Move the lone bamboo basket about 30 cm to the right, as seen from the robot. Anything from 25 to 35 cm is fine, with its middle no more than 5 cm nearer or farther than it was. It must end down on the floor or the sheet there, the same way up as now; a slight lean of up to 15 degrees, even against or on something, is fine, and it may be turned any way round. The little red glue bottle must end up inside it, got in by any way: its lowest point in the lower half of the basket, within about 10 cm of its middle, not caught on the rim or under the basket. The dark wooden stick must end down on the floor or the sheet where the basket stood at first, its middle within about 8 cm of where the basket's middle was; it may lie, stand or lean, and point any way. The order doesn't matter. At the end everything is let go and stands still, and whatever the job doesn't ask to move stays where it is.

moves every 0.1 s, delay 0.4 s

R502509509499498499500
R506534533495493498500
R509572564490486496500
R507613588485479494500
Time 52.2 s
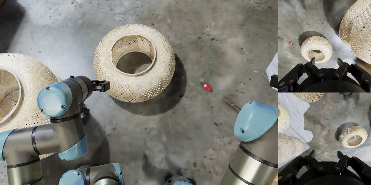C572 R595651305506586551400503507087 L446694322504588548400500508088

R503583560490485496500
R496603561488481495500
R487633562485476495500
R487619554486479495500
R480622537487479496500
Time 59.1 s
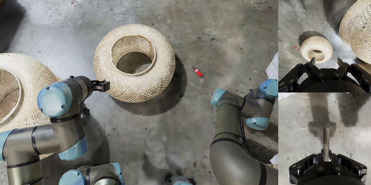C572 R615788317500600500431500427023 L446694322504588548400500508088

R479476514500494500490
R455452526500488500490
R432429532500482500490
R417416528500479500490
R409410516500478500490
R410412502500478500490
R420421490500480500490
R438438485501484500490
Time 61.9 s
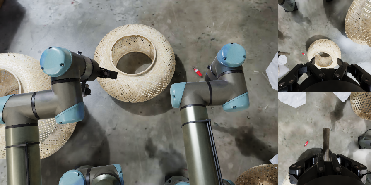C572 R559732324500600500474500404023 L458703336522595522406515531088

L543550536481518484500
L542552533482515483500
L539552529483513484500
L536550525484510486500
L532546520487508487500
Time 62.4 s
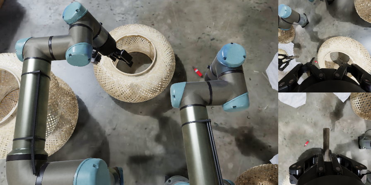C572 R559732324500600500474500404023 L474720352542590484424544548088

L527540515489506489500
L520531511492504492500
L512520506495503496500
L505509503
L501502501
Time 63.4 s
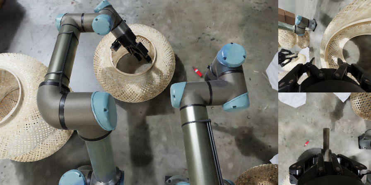C572 R559732324500600500474500404023 L495749366557565450451576542088

L508508489500500500467
L508507489500499500482
L508508491500499500479
L509508492500500500491
L509508493500500500492
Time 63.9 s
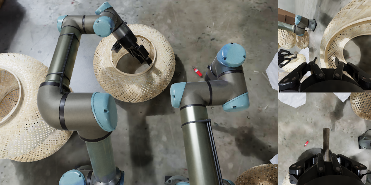C572 R559732324500600500474500404023 L496751364557564449451576542068

L509508492
L507506494
L505504495
L503501498500500500460
L501500499500500500460
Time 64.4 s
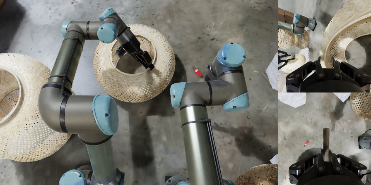C572 R559732324500600500474500404023 L500755361558564450451577542045

L501499500500500500460
L500500500500500500473
L500500500500500500480
L500500500500500500480
L500496500500500500480
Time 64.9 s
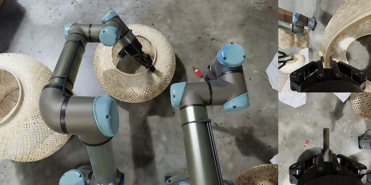C572 R559732324500600500474500404023 L502757359558564450451577542021

L500493499
L500487500
L500484500
L500482501
L500482500
L500487501
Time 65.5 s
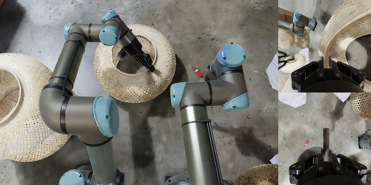C572 R559732324500600500474500404023 L502756359558564449451577541021

L500487500
L500486500
L500487500
L500493501
L500498501
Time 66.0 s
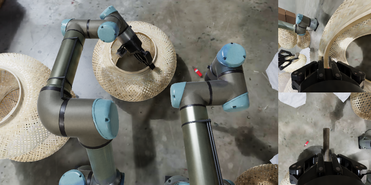C572 R559732324500600500474500404023 L502749359558564449451577542021

L500498500
hold
hold
hold
hold
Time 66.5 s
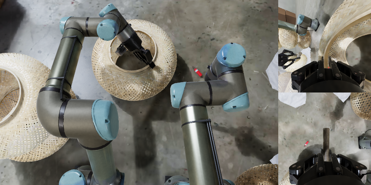C572 R559732324500600500474500404023 L502746359558564449451577542021

L510500503
L536501508501500501490
L574503513
L608505510501499502490
L631504501
L640502487500500500490
L633501475499501498490
L610501470
L571501476498500499490
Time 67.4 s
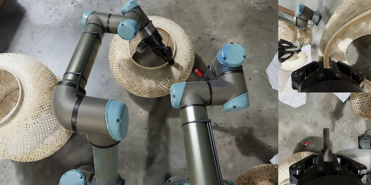C572 R559732324500600500474500404023 L531746362557566451450575543021

L532502488
L508502497
L501502500
L500502500
L500503500
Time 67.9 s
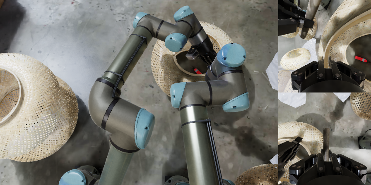C572 R559732324500600500474500404023 L579745352558565450451576542021

L500503500
L500502500
hold
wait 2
L500507500
L500512500
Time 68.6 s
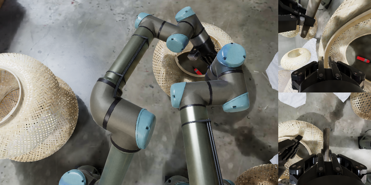C572 R559732324500600500474500404023 L580745352558564450451577542021

L500516500
L500516500
L500516500
L500516500
L500513500
L500511500
L500507500
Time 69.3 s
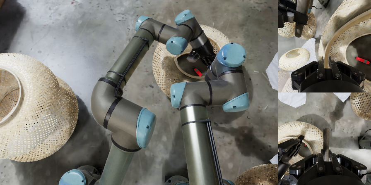C572 R559732324500600500474500404023 L580752352558564450451577542021

L500505500
L500502500500500500528
L500501500500500500528
L500500500500500500528
L500500500500500500518
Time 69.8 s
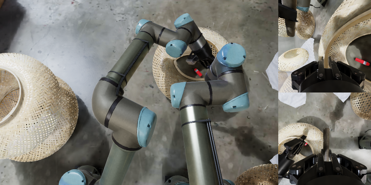C572 R559732324500600500474500404023 L580756352558564450451577542021

L497498502500500500507
L495495504
L492491507
L491488509
L493490506
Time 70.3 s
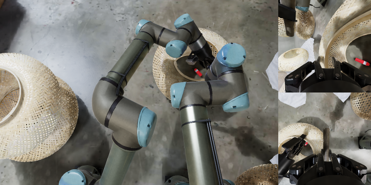C572 R559732324500600500474500404023 L580757352558564450451577542049

L493489506
L493488507
L494490507
L495489505
L494487504
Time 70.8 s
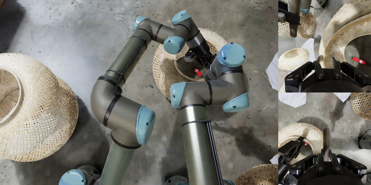C572 R559732324500600500474500404023 L578754354558564449451577541049

L494486505
L494485505
L494485505
L495486505
L497491503
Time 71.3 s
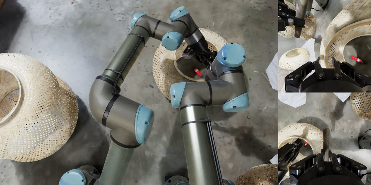C572 R559732324500600500474500404023 L575749357558564449451577541049

L499496501
L499498501
L499497501
L499497501
L499498500
